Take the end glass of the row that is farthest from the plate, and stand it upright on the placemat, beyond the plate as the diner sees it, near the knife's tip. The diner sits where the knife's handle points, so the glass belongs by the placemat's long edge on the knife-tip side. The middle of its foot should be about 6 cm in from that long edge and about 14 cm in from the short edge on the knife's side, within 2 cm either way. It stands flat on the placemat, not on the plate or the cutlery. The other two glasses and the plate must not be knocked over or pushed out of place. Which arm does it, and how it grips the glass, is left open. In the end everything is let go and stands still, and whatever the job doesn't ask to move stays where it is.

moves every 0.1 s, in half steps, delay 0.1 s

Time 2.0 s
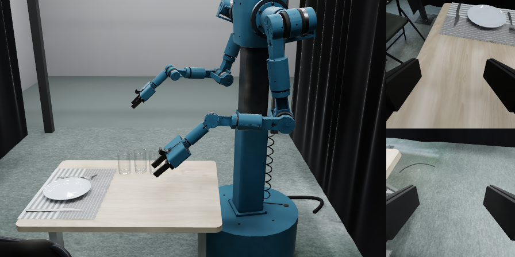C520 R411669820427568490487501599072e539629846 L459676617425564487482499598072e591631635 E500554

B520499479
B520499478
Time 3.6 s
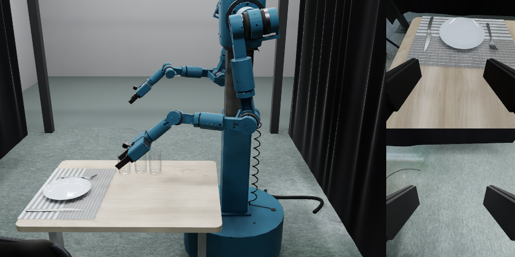C520 R405669844427568501503501600072e536629849 L420676636423564499498499600072e553631632 E500554

B515499485
B510499490
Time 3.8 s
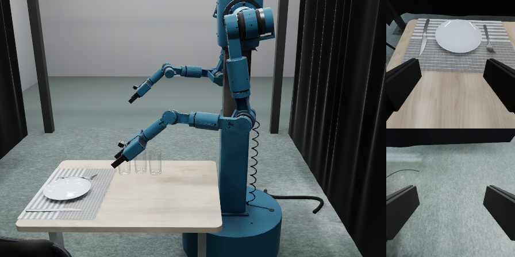C520 R405669847427568503505501600072e536629850 L415676638423564501500499600072e549631632 E500554

B505500495
hold
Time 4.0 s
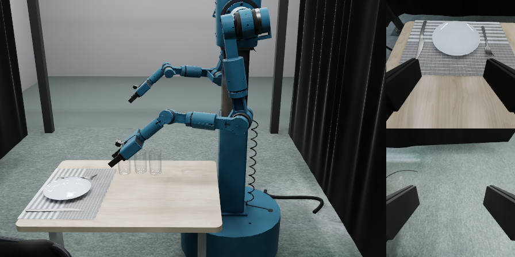C520 R404669848427568504506501600072e535629850 L413676640423564502501499600072e546631632 E500554

hold
hold
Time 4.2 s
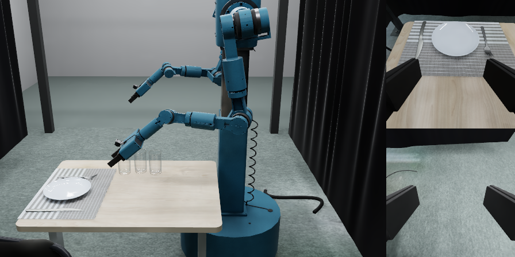C520 R405669849427568504506501600072e536629850 L412676640423564502502499600072e546631632 E500554

hold
L514506514498504500500e514500502
L551520551496512500500e548502511
L600536598496524500500e593500520
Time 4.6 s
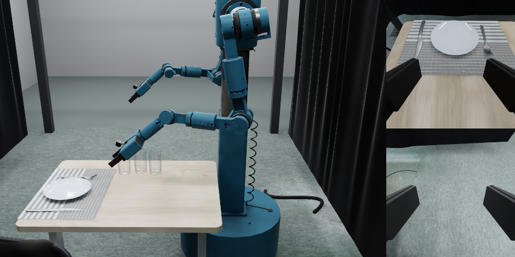C520 R405669849427568504506501600072e536629850 L415677643423564503504500600072e549631633 E500554

L641540634498530500500e627492527
L666530650500532500500e643480532
